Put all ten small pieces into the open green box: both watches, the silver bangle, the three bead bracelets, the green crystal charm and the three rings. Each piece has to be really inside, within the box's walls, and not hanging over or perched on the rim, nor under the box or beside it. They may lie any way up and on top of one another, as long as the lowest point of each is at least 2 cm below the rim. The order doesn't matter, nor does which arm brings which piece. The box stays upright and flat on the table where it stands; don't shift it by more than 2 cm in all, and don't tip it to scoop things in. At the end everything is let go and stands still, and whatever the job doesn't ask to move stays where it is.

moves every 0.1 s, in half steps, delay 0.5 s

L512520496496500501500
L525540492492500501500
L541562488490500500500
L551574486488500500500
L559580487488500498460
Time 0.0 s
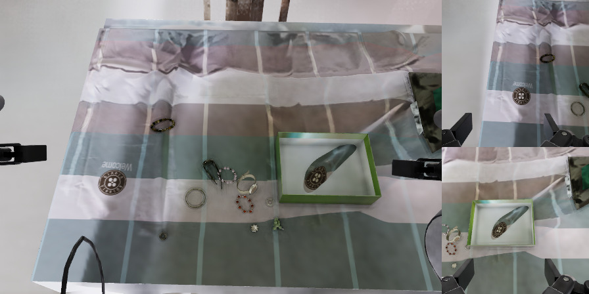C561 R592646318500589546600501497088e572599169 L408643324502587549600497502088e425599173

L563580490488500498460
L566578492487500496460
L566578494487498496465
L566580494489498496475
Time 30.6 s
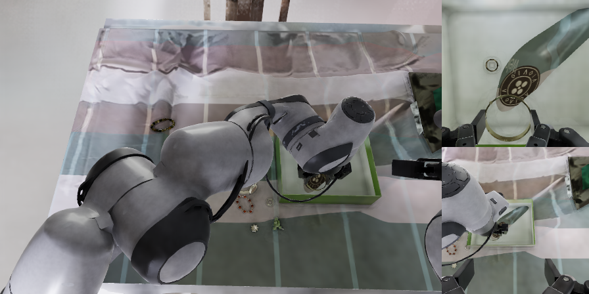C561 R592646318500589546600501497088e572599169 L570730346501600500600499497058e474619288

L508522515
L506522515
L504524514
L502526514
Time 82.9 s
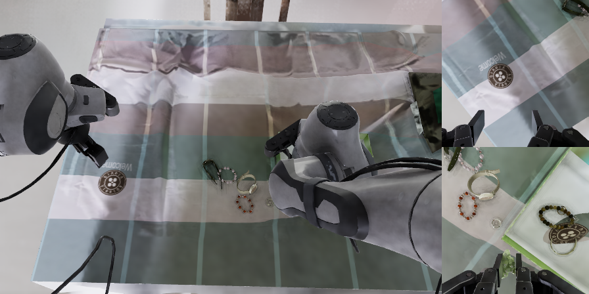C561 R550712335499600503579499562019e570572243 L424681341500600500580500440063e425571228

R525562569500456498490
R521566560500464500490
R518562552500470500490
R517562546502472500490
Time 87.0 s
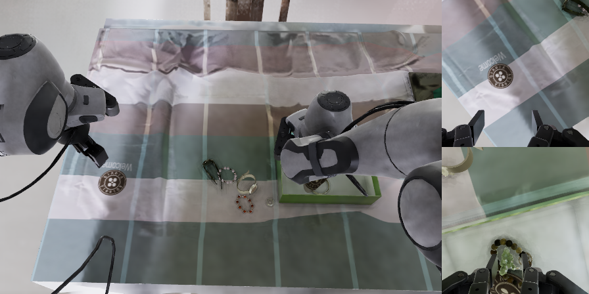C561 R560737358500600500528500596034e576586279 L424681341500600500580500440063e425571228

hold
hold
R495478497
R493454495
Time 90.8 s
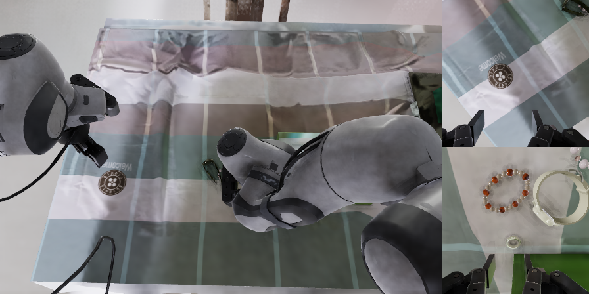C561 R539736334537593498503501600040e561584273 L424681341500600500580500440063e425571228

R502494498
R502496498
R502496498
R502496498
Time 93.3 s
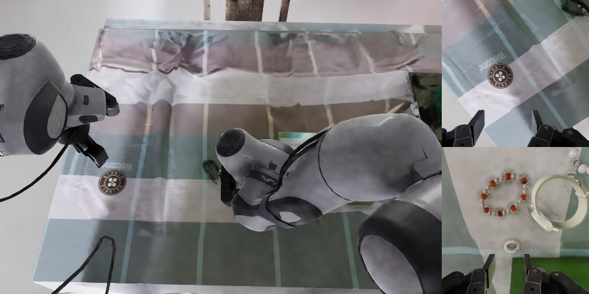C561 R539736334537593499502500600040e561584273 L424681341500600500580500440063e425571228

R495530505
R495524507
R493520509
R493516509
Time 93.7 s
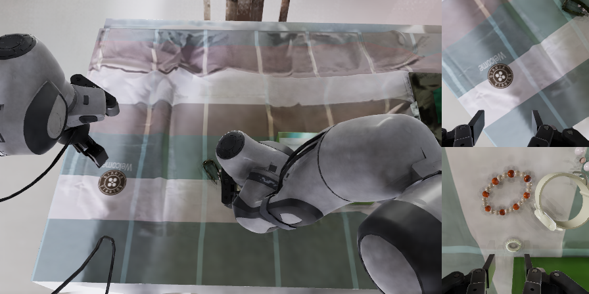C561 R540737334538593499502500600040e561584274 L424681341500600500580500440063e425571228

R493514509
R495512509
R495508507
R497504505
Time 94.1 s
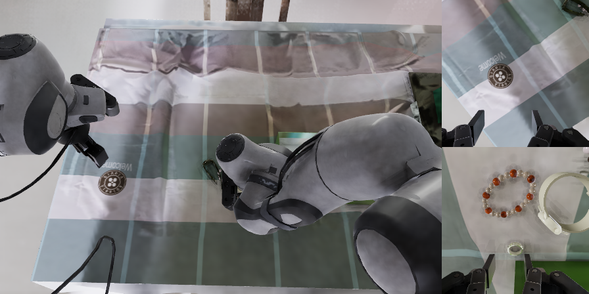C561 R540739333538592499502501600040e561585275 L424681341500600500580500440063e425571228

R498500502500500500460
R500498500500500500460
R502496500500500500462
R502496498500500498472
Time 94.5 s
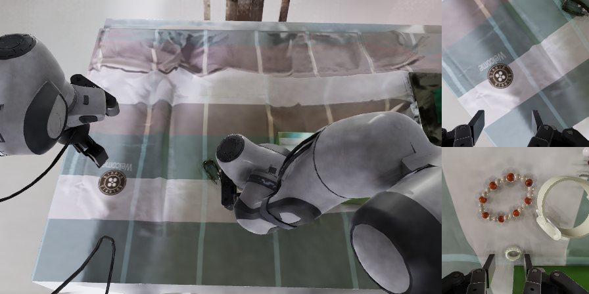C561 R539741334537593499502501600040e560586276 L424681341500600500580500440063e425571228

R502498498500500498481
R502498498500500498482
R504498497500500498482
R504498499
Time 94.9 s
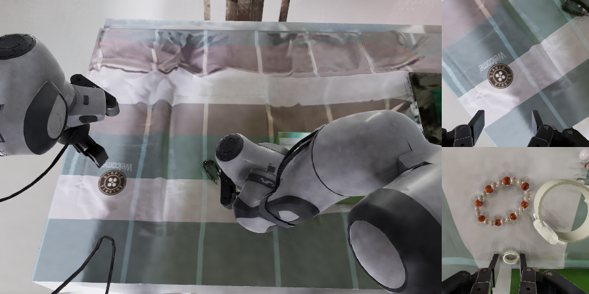C561 R539741334537593499502501600024e560587277 L424681341500600500580500440063e425571228

R504498499
R504498499
R504498497
R504498497
R502498500
R488476500
R476456502
R464412501500504502490
R455374497500508502490
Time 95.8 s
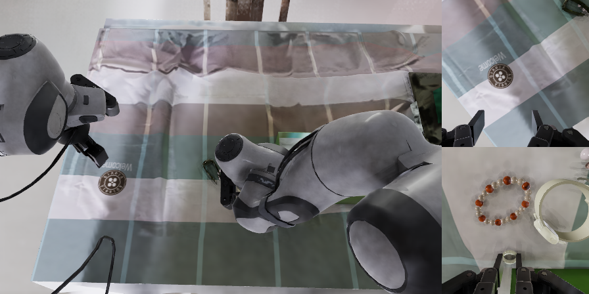C561 R539741334538593499502501600019e560587277 L424681341500600500580500440063e425571228

R492350503498510502490
R532342509498510502490
R565372514499510504490
R579404514497510505490
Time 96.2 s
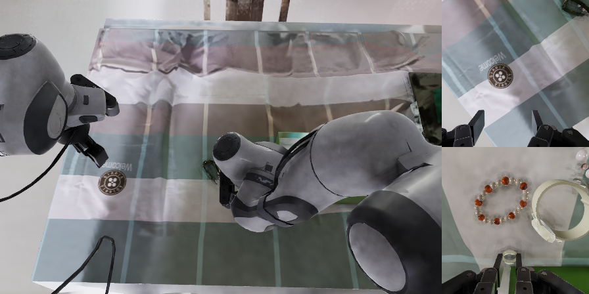C561 R538739335539592499502500600019e560586276 L424681341500600500580500440063e425571228

R589448513495508505490
R593480510495508505490
R591506511495508507490
R589520513495506507490
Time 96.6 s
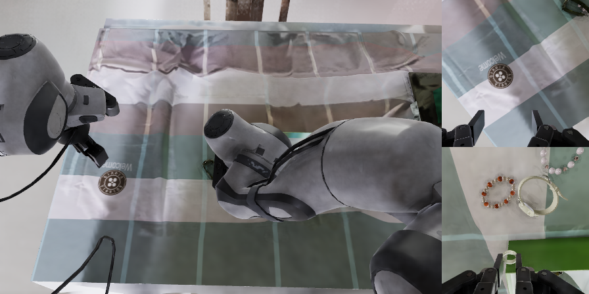C561 R536720338540592498508499600019e561580266 L424681341500600500580500440063e425571228

R584532518497506507490
R580540522499504506490
R579550526499504506490
R577556529499504506490
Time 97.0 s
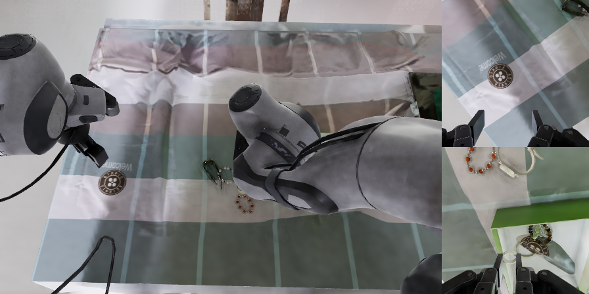C561 R550710342540591496514498599019e566577259 L424681341500600500580500440063e425571228

R577558529499504506490
R576558533499502506490
R574560537501502506490
R573562540501504506490
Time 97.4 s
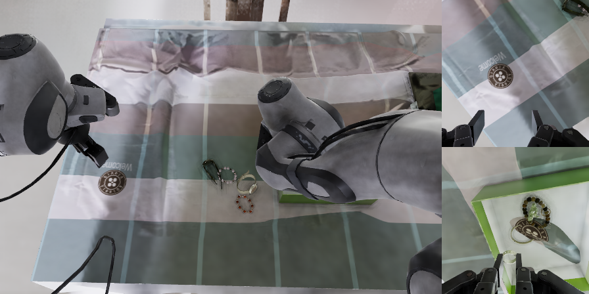C561 R563712345540591493520499598019e568577261 L424681341500600500580500440063e425571228

R567566538501504506490
R558566538499504506490
R543558532499502506490
R531554528501500506490
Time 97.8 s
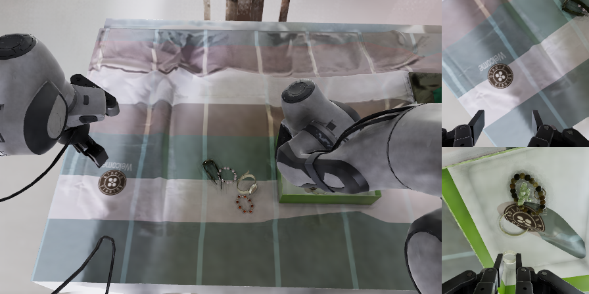C561 R576719348539591491524500597019e571579267 L424681341500600500580500440063e425571228

R520550525501496506490
R515546522501496506490
R511542519501496506490
R509536517503498506490
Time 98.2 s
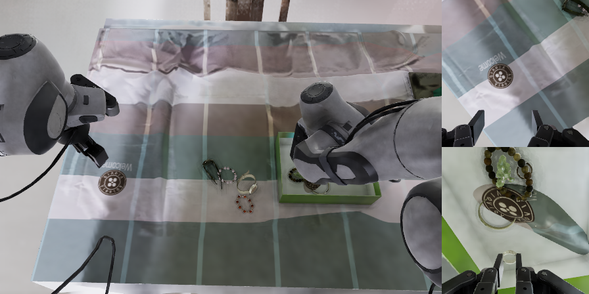C561 R587727351539591489528500596019e574583273 L424681341500600500580500440063e425571228

R509534517503498506490
R506528515503498506490
R504528514503498506490
R502528512503500506490
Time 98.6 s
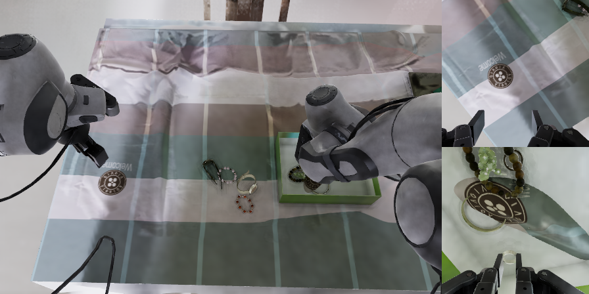C561 R591733353539591488529500596019e575586278 L424681341500600500580500440063e425571228

R502528512503500506490
R500524510503500506490
R500518510503500506490
R500514510503500506490
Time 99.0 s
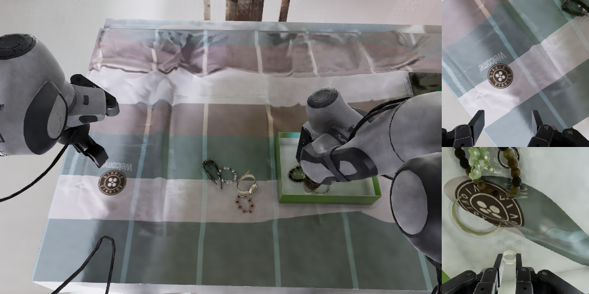C561 R592736354539591488528501596019e575588281 L424681341500600500580500440063e425571228

R500512510503500506490
R500512510503500506515
R499510508503500504515
R499508504501498504515
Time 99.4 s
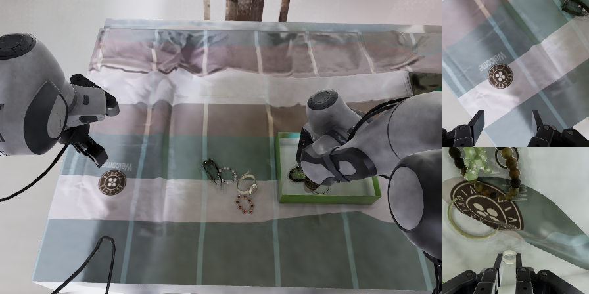C561 R592738354538592488528501596019e576589282 L424681341500600500580500440063e425571228

R496504503500498502508
R496500501
hold
hold
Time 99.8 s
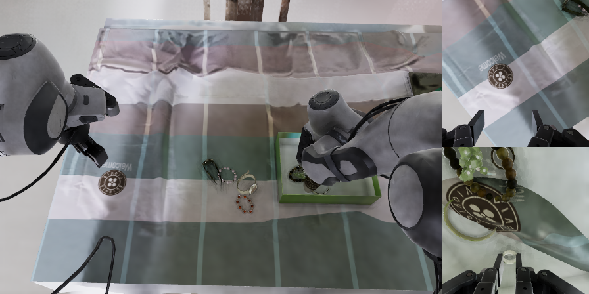C561 R592739355537592489528500596022e576590283 L424681341500600500580500440063e425571228

hold
hold
hold
R494476499
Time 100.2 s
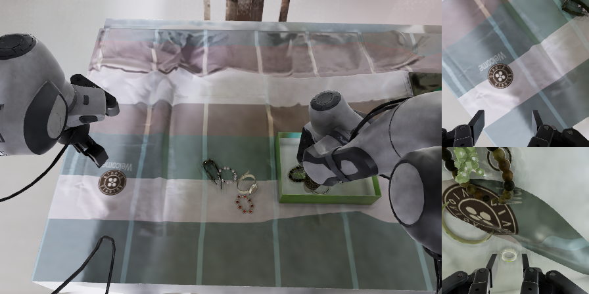C561 R592740355536593489528500596034e577590283 L424681341500600500580500440063e425571228

R486454500
R452422501501510504500
R421394498501520508500
R390384494502530512500
R374386493504534514500
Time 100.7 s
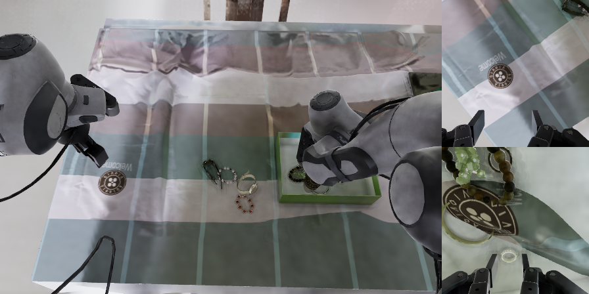C561 R592740355536593489528500596034e577590283 L424681341500600500580500440063e425571228

R381408488504534514500
R391432486504532512500
R401456485501530510500
R403468486501530508500
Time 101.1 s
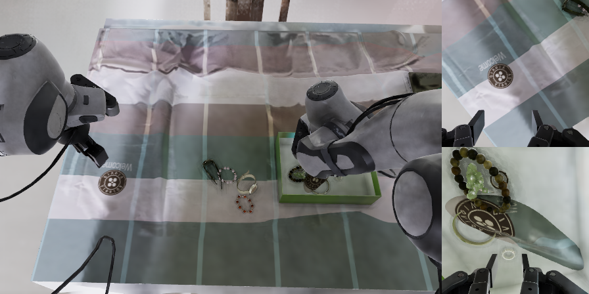C561 R585732358533594489532499595034e575587280 L424681341500600500580500440063e425571228

R401478489501530508500
R397482489501530508500
R396490492501530508500
R396496492501530508500
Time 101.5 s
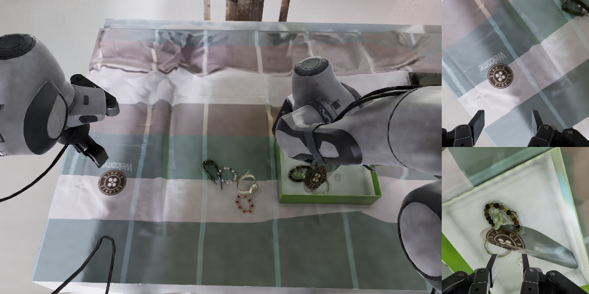C561 R568718359525596489544499590034e572583273 L424681341500600500580500440063e425571228

R396506494501530508522
R394514496501530508522
R394520498501530510521
R391524502503530510512
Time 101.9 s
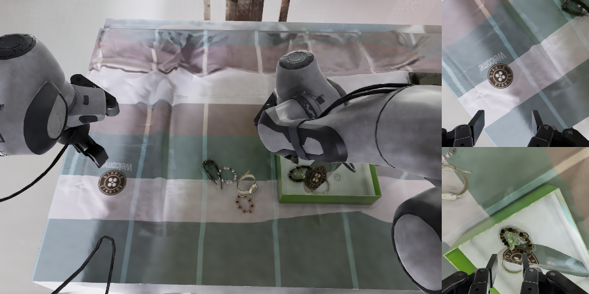C561 R553715360519598490554498584034e570582272 L424681341500600500580500440063e425571228

R391524504505530509500
R392526506505530509500
R391526504505530509500
R391526504505530509500
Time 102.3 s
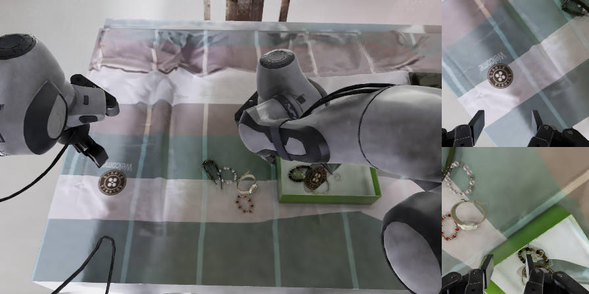C561 R539715359514599491564498577049e567583273 L424681341500600500580500440063e425571228

R391526504505530509500
R391528504505530509500
R395532504505528507500
R404536505505526507500
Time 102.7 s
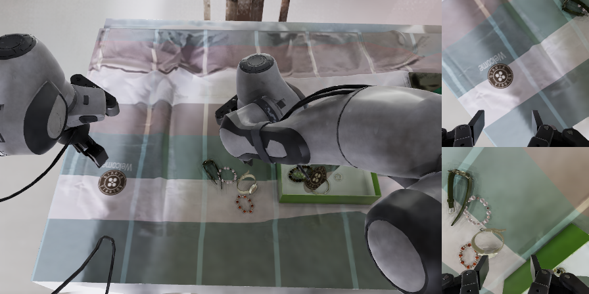C561 R525718360509599493573498569057e563585275 L424681341500600500580500440063e425571228

R424532503503522506500
R442536503503518504500
R456536503500514502500
R464536503500512500500
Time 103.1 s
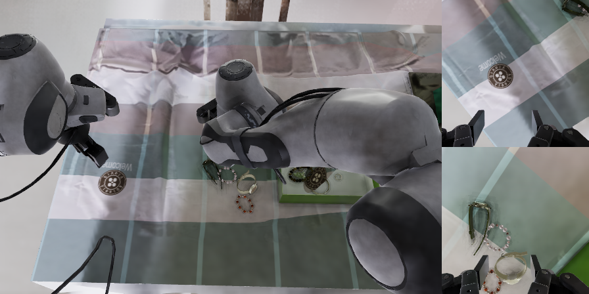C561 R510721361504600497580499560057e559588278 L424681341500600500580500440063e425571228

R468532505500510500500
R472528504502510500500
R478524503502508498500
R484524502502506498500
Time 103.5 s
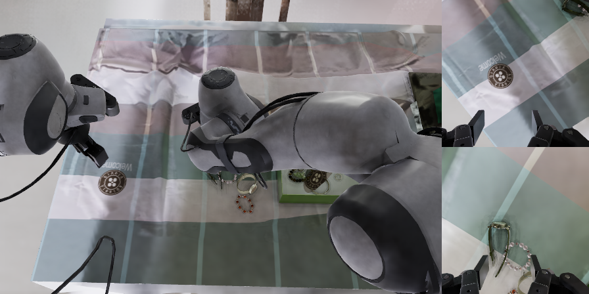C561 R499725361500600499585500553057e555591281 L424681341500600500580500440063e425571228

R488524502502506498500
R492526501501506496500
R494526501501504496500
R494520501
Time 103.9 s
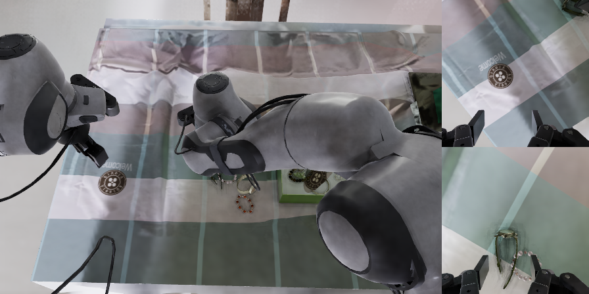C561 R495728362499600499586501550057e554594284 L424681341500600500580500440063e425571228

R496514501
R496510501
R498508500
R496506501
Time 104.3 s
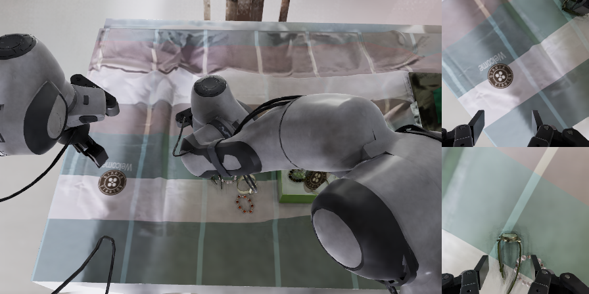C561 R494731362499600499587501550057e553595285 L424681341500600500580500440063e425571228

R498506500
R496506501
R498506500
hold
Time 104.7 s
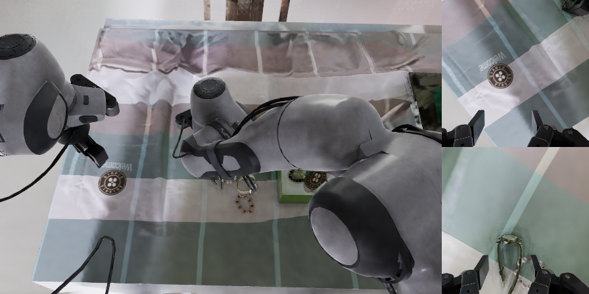C561 R494732362499600499587501550057e552596285 L424681341500600500580500440063e425571228

hold
hold
hold
hold
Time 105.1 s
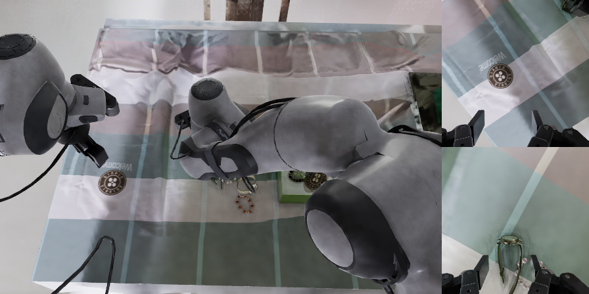C561 R493733362500600500587500549057e551596285 L424681341500600500580500440063e425571228

hold
hold
R498498498
hold
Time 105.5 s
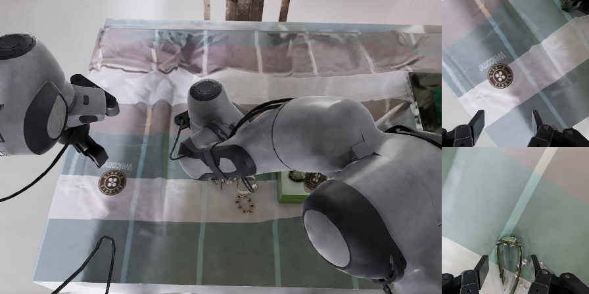C561 R493733362501600500588499548057e550597285 L424681341500600500580500440063e425571228

R498510498
R498518498
R498524498
R498528498
R496526501
R496524503
R498522502
R499518504
R499512504
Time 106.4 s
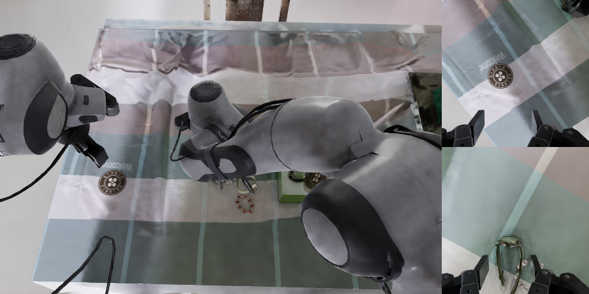C561 R493735362501600500587499549057e550598286 L424681341500600500580500440063e425571228

R499508504
R499504504
R499502504
hold
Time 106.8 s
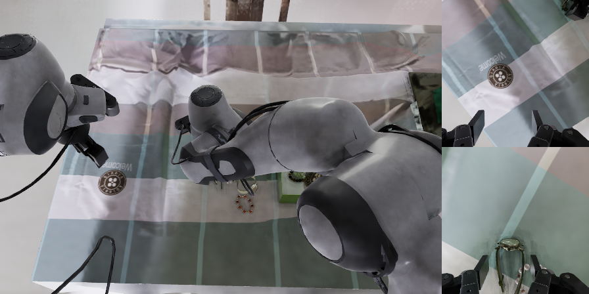C561 R493738361501600500587500549057e550599287 L424681341500600500580500440063e425571228

hold
R498502502500502500460
R500502500500502500460
R500502500500500500460
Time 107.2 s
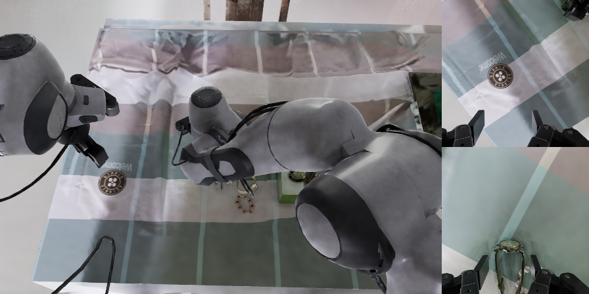C561 R493739362500600500587500549057e549600288 L424681341500600500580500440063e425571228

R500500500500500502460
R500500500500500502464
R500500500498500500464
R502500498498500500465
hold
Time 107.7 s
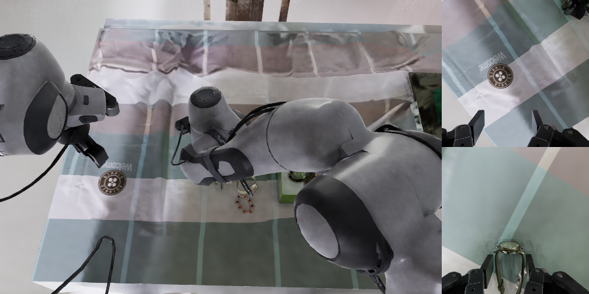C561 R493740362501600500588500548041e549600288 L424681341500600500580500440063e425571228

R506476497
R510454499
R538416498
R568380496
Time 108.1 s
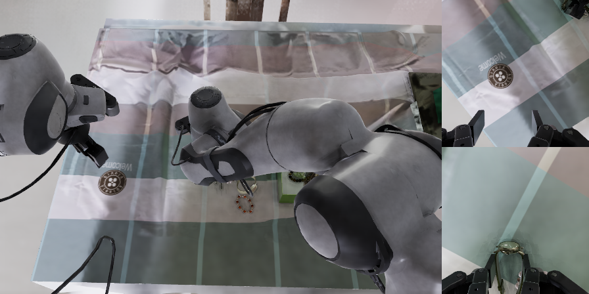C561 R493740362500600500588500548036e549600288 L424681341500600500580500440063e425571228

R603364488
R587392477
R600402467
R593424460494496501490
R595432459494496501490
R596440463
